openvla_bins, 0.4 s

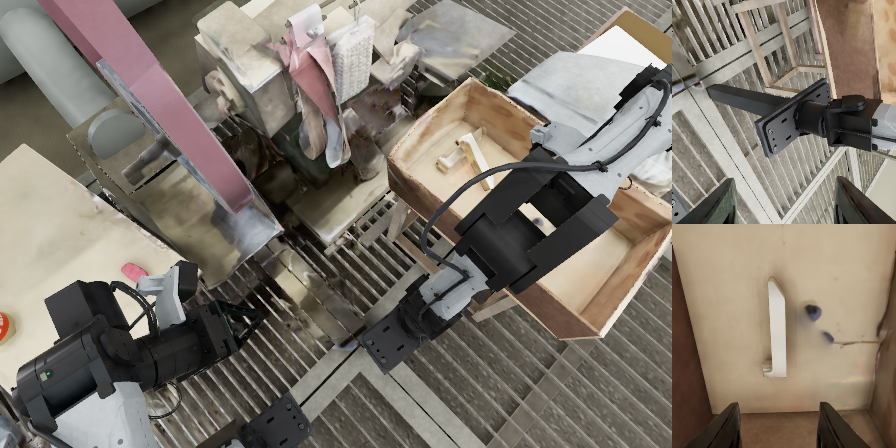R 378 -48 706, 1 36 93, 73 -64 24, 39. L -124 135 579, 60 -12 79, 65 -49 -58, 49. Camera 821, -1 -35 -94

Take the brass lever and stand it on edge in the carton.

done
